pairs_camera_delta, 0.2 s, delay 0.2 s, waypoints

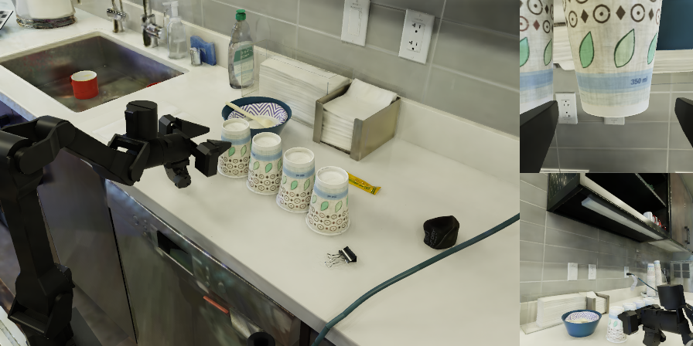R -95 -77 1084, 76 -23 61, -64 -45 62, 75. Camera 659, 0 -82 -57

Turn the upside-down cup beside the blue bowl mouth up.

position x=+25 y=-6 z=+26 rotation rx=+0.1 ry=+0.1 rz=-0.5 grip=+1
